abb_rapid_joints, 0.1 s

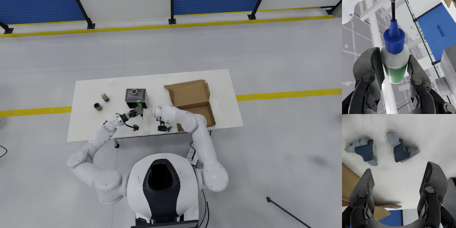R joints 10 -98 -52 -58 -94 -41 -19, 492 -3 53, 17 -1 -98, 16 99 2, 73. L joints 37 -37 -16 -77 146 42 18, 508 145 230, 45 -89 0, 48 24 -85, 36. Camera 2 -45 1335, 38 -3 -93, -8 -100 -1
T_ROB_R: MoveAbsJ [9.7,-98.5,-51.6,-57.6,-93.7,-41.4,-18.5], vmax, fine, tool0;
T_ROB_R: g_MoveTo 73.2;
T_ROB_L: MoveAbsJ [37.1,-37.0,-15.8,-77.3,145.5,41.6,17.8], vmax, fine, tool0;
T_ROB_L: g_MoveTo 35.9;

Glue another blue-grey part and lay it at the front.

T_ROB_R: MoveAbsJ [11.4,-92.6,-46.3,-64.2,-84.8,-45.3,-8.0], vmax, fine, tool0;
T_ROB_R: g_MoveTo 74.1;
T_ROB_L: g_MoveTo 22.5;
